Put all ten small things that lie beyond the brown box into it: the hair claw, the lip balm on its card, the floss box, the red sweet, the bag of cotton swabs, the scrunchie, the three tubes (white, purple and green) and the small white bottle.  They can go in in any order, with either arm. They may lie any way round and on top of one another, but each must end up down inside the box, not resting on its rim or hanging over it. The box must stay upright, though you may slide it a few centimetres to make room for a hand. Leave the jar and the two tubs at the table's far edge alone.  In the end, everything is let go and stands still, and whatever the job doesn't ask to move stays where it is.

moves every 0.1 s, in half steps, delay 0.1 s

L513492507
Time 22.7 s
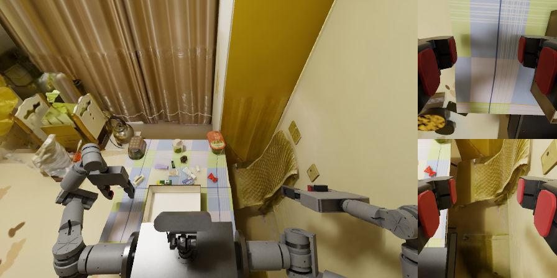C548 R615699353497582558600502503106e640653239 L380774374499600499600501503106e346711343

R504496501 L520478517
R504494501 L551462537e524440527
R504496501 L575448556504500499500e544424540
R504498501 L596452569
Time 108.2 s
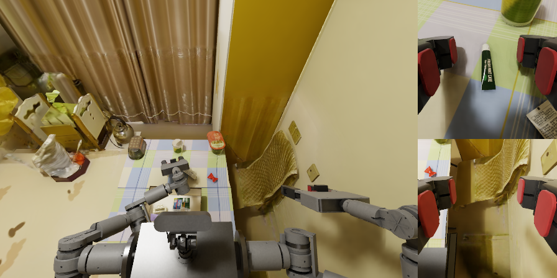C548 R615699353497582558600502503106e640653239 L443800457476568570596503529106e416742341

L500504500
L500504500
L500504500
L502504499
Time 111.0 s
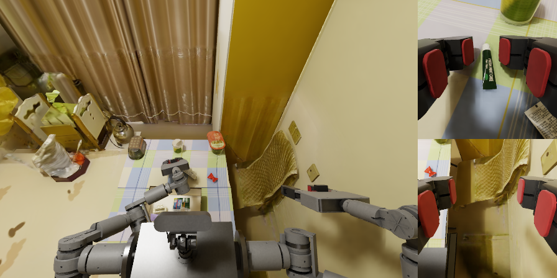C548 R615699353497582558600502503106e640653239 L444800457477568569596503529005e416742341

L500500500500500500496
L500500500500500500494
L500500500500500500496
hold
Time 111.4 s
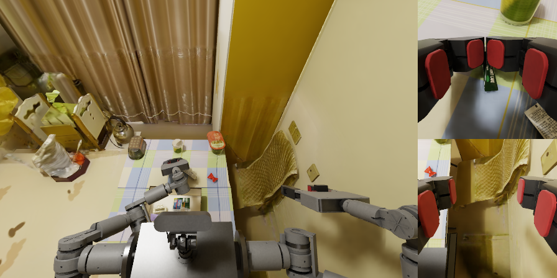C548 R615699353497582558600502503106e640653239 L444800457477568569596503529002e416742341

hold
L500500500500500500506
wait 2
L500502500
hold
L500502502
hold
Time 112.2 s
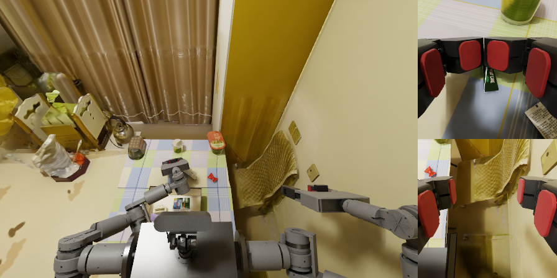C548 R615699353497582558600502503106e640653239 L444801457477569569596503529002e416742341

L500502500
hold
L500502500
Le494494507
L502502500e494494507
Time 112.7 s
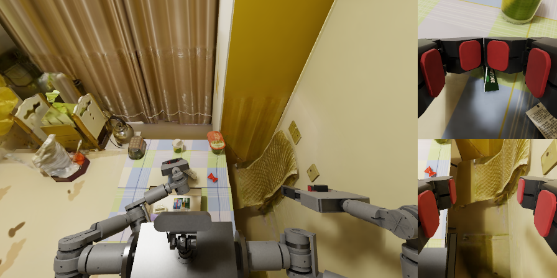C548 R615699353497582558600502503106e640653239 L444802456477569569596503529002e416742341

L500504500
L500504500
L500504500
L500504500
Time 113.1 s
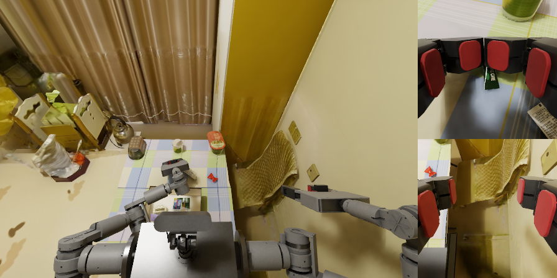C548 R615699353497582558600502503106e640653239 L443802456477569569596503529002e415741342

L500504500
L500504500
hold
hold
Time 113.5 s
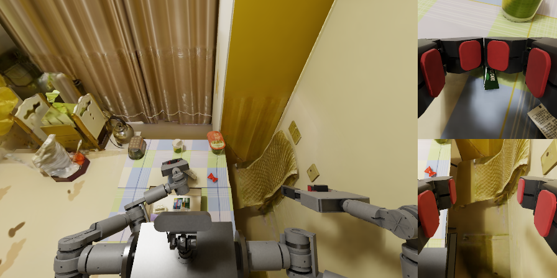C548 R615699353497582558600502503106e640653239 L443802457477568569596503529002e415741342

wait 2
L502484499
L503470495
L499468496
L501472496
L500486498
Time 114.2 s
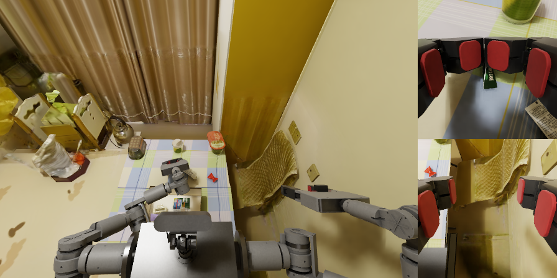C548 R615699353497582558600502503106e640653239 L443799455477569568595503530002e416741342

hold
hold
hold
L500494502500500500540
L500490502500500500540
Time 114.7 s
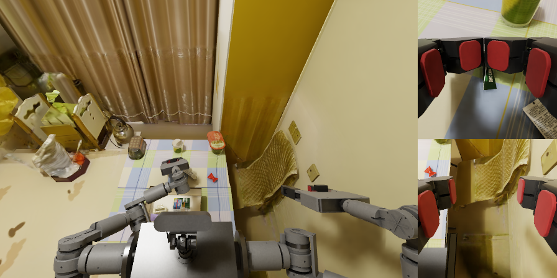C548 R615699353497582558600502503106e640653239 L444798455477569569595503530014e416740343

L500492502500500500540
L500492500500500500540
L498496500500500500540
L500498500500500500525
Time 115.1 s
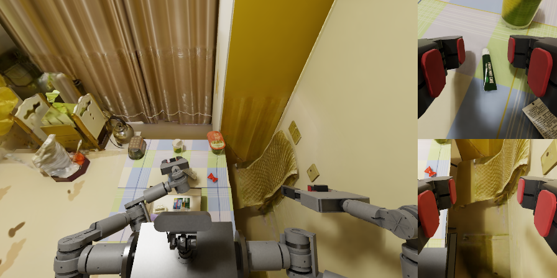C548 R615699353497582558600502503106e640653239 L443796455477569569595503530098e416740343

L500500500500500500509
hold
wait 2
L500508500500498500500
L500516498502494500500
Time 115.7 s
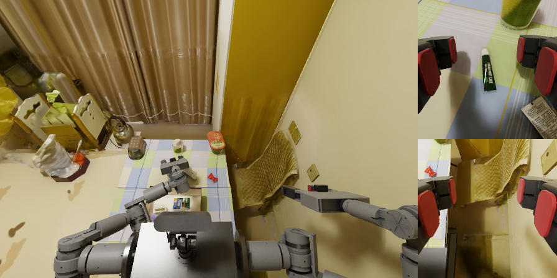C548 R615699353497582558600502503106e640653239 L443796455476569568595503530106e417739343

L500516498502492500500
L500514500502494500500
L500512500500496500500
L502510500500496500500
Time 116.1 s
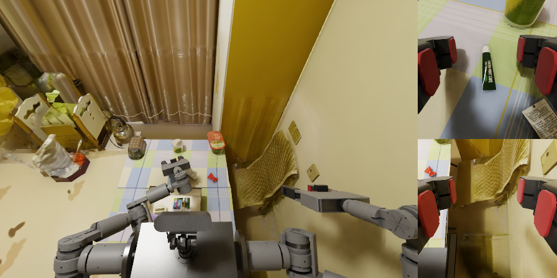C548 R615699353497582558600502503106e640653239 L443799455473568568594503535106e419739343

L502506500
L500504500
hold
hold
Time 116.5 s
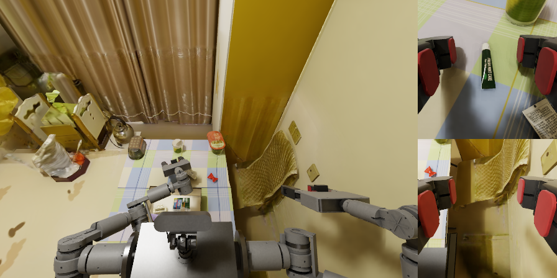C548 R615699353497582558600502503106e640653239 L443800455472568568593503536106e419737343

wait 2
L502500500500498500495
L502500500500498500495
L502500500500500500492
L502502500500500500492
L502502500500500500492
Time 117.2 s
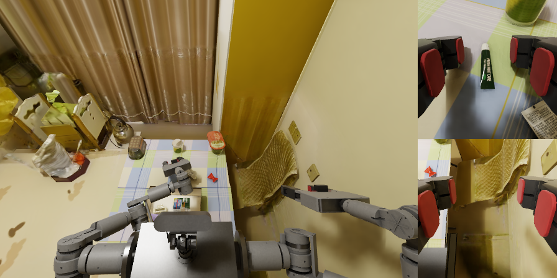C548 R615699353497582558600502503106e640653239 L444800455472568568593503536089e419736344

L502502500500500500492
L502502500500500500492
L500502500500500500492
L500504500500500500492
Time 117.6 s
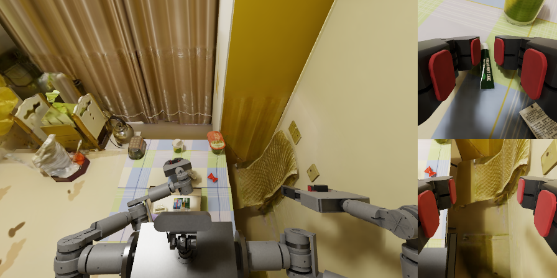C548 R615699353497582558600502503106e640653239 L444800456472568568593503536071e420736344

L500504500500500500492
L500502500500500500492
L500502498500500500492
L500502498500500500495
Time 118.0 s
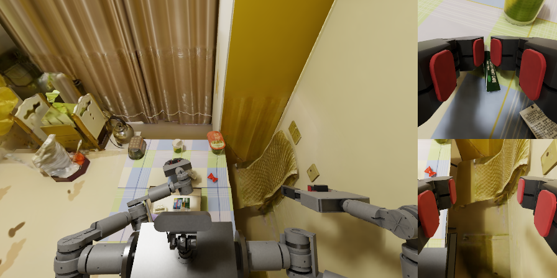C548 R615699353497582558600502503106e640653239 L444801456472568568593503536026e420736344

L500504500500500500492
L500504502500500500496
L498506500500500500493
L500504500500500500496
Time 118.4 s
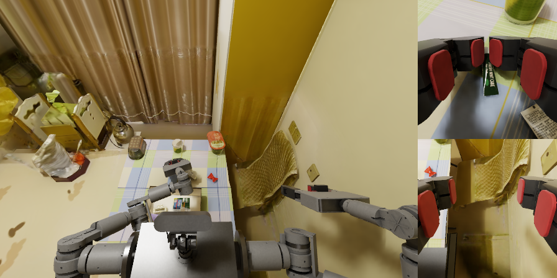C548 R615699353497582558600502503106e640653239 L444802456472568568593503536005e420736344

L500506500
hold
L500502500500500500506
hold
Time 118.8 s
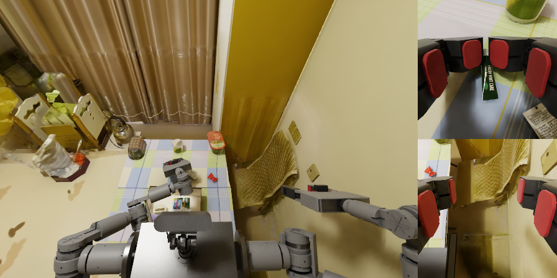C548 R615699353497582558600502503106e640653239 L444802456471568568593503536002e419736344

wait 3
L500484498
L502466499
L500464500
L500468502
L500482502
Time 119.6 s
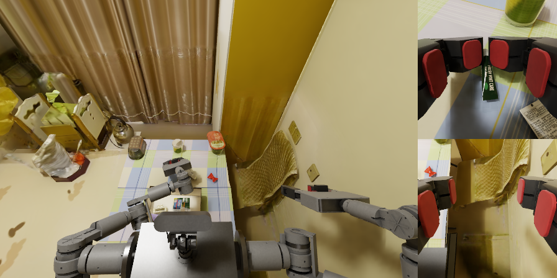C548 R615699353497582558600502503106e640653239 L444798455471568567593503536002e420735344

L500494500
hold
hold
hold
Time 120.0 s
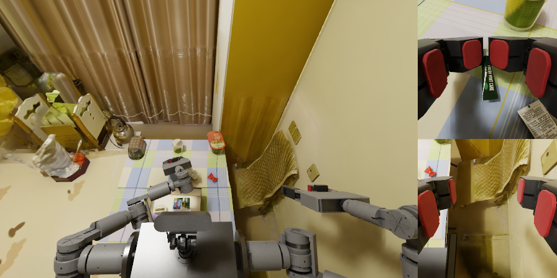C548 R615699353497582558600502503106e640653239 L444796455471568567593503536002e419734345

hold
L501490488496504501500
L502480476492506500500
L502460443482510500500
L504442417473516500500
L503430398469518499500
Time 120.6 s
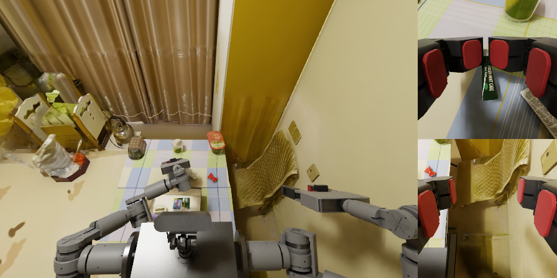C548 R615699353497582558600502503106e640653239 L445788444477576560596507528002e417731347

L510420391468520496500
L504424384468520496500e486436532
L507426380470522495500e480432532
L511438373471522493500
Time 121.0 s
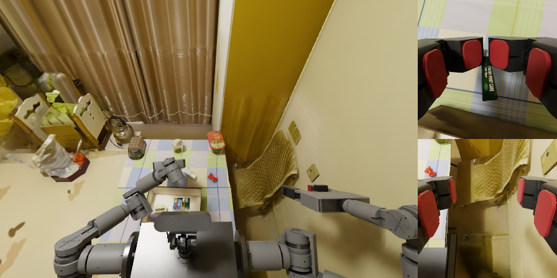C548 R615699353497582558600502503106e640653239 L446772419488589543599508511002e416722352

L508450368471522493500
L508470366472524489500e483474510
L509488362472524489500e434462527
L508532374475528492500
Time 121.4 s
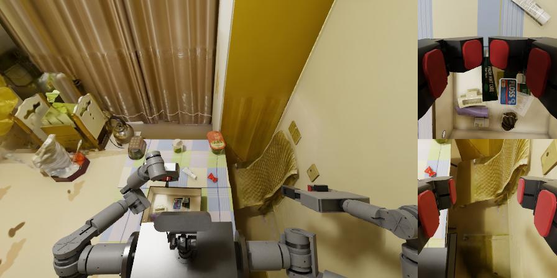C548 R615699353497582558600502503106e640653239 L449765391501597524600501494002e412717354

L508570385479534493500
L503598429486528497500e441570490
L500612465494524501500e422560489
L501596486498518500500
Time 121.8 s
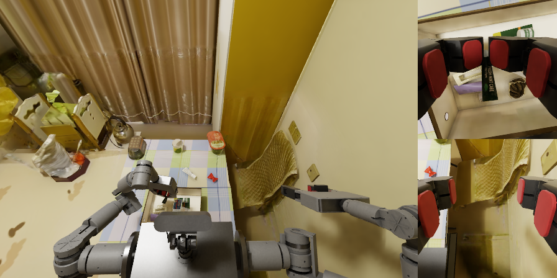C548 R615699353497582558600502503106e640653239 L449779376507599515597497475002e401723355

L501576496500512500500
L500550500500506502500e464514495
L500530500500504500500e473500500
L500512500
